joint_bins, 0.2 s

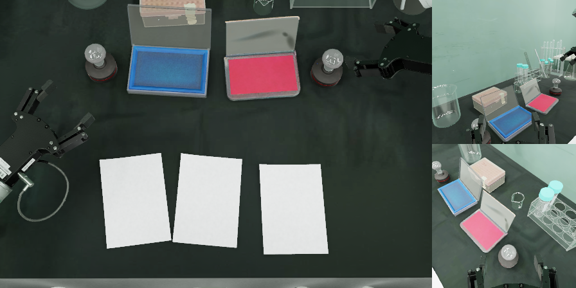R joints 60 64 -70 -87 58 26 31, 537 -205 159, 47 61 -63, 80 -61 1, 70. L joints -20 73 67 -99 -57 -42 -5, 425 231 153, 79 -61 0, -61 -79 4, 70. Camera 150 8 859, 31 1 -95, 4 -100 1

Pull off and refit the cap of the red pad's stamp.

128 129 128 128 128 128 128 255 128 128 128 128 128 128 128 254
